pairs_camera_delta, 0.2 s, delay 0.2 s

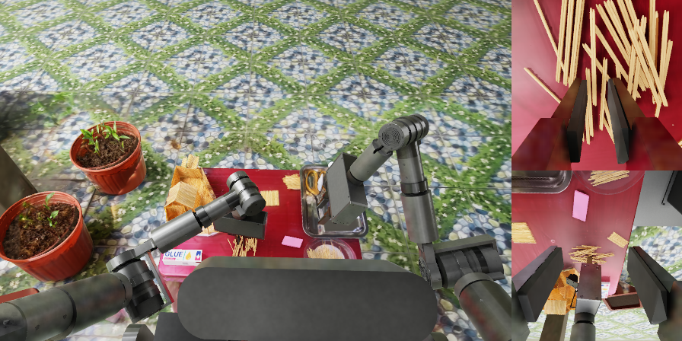R 173 111 901, -33 60 73, -3 76 -64, 42. L -45 222 1079, -1 65 76, 98 15 -13, 13. Camera 987, 0 -65 -76

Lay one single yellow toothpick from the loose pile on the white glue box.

R: position x=-5 y=+1 z=+1 rotation rx=+0.1 ry=-0.2 rz=+0.0 grip=+1 | L: position x=-2 y=+0 z=+0 rotation rx=+0.1 ry=+0.1 rz=-0.3 grip=-1
